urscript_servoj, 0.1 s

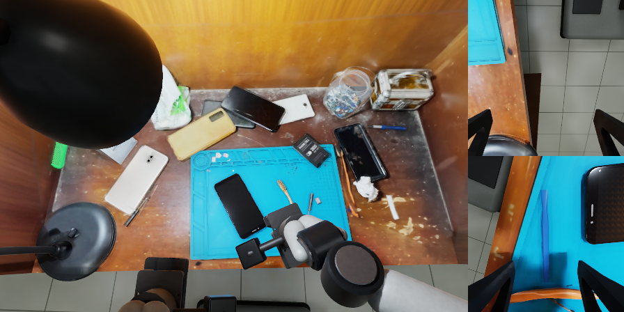R joints -50 30 -73 -100 -21 36 -68, 415 -28 42, -3 7 -100, 92 40 0, 57. L joints -54 74 -74 -142 -7 58 -58, 305 180 135, 0 0 -100, -100 1 0, 89. Camera 373 69 635, 37 2 -93, 2 -100 -1
servoj([-0.8784, 0.5198, -1.2731, -1.7418, -0.3585, 0.6243, -1.1796]) # right
rq_move(94) # right
servoj([-0.9397, 1.2915, -1.2866, -2.4841, -0.1203, 1.0112, -1.0183]) # left
rq_move(2) # left

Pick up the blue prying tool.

servoj([-0.8671, 0.5192, -1.2717, -1.7219, -0.3685, 0.5988, -1.1735]) # right
rq_move(109) # right
